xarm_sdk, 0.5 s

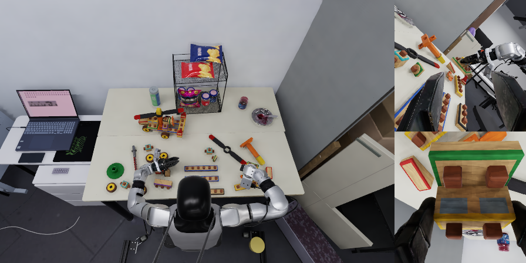R 263 -296 116, 40 -29 -87, 42 90 -11, 63. L 301 92 150, 26 -95 18, -69 -5 72, 45. Camera -157 8 1169, 53 -2 -85, -1 -100 2
right.set_servo_cartesian([263.4, -296.2, 116.3, -172.7, 28.7, 158.2])
right.set_gripper_position(643)
left.set_servo_cartesian([301.5, 92.4, 150.1, 75.6, -42.0, 25.0])
left.set_gripper_position(459)

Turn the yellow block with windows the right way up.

right.set_servo_cartesian([286.2, -223.6, 94.2, -177.3, 30.4, 163.6])
right.set_gripper_position(232)
left.set_servo_cartesian([301.5, 92.3, 150.2, 75.6, -42.0, 25.0])
left.set_gripper_position(463)
